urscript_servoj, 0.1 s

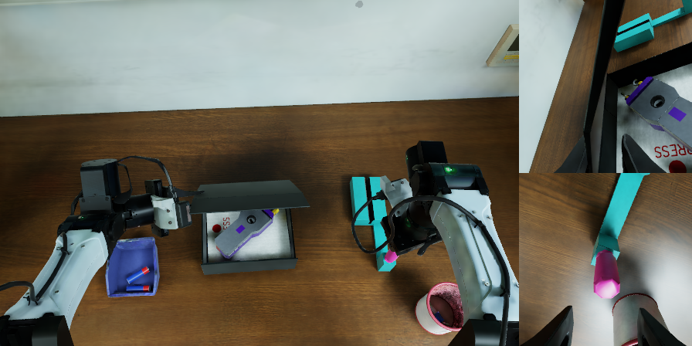R joints -4 101 85 -76 1 -21, 319 -277 155, -1 -1 -100, 29 -96 1, 40. L joints 1 100 65 -13 61 81, 409 110 193, 33 -87 -36, -84 -9 -53, 18. Camera 60 -7 941, 47 0 -88, -3 -100 -1
servoj([-0.0752, 1.7547, 1.4885, -1.3207, 0.0168, -0.3639]) # right
rq_move(156) # right
servoj([0.0170, 1.7530, 1.1320, -0.2311, 1.0682, 1.4146]) # left
rq_move(210) # left

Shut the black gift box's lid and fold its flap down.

rq_move(157) # right
servoj([0.0098, 1.6664, 0.8412, 0.0236, 1.0753, 1.7160]) # left
rq_move(199) # left
